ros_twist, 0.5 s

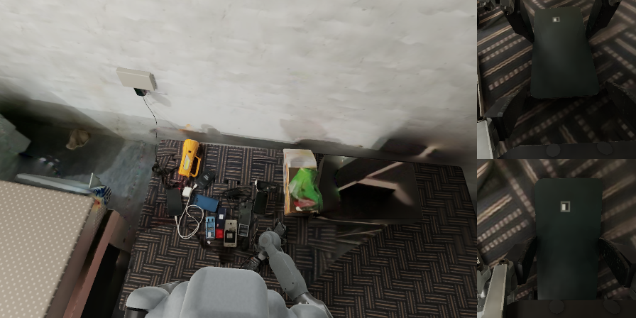R 391 -216 36, 27 -23 -93, -53 -85 5, 70. L 334 -184 14, 66 -46 -59, -53 -85 6, 86. Camera 53 -10 1587, 44 2 -90, 10 -100 2

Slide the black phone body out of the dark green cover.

right_twist: {linear: {x: 0.006, y: -0.004, z: 0.007}, angular: {x: 0.04, y: 0.08, z: -0.02}}
right_gripper: {position: 0.030}
left_twist: {linear: {x: 0.000, y: 0.000, z: 0.001}, angular: {x: 0.00, y: 0.00, z: 0.00}}
left_gripper: {position: 0.031}
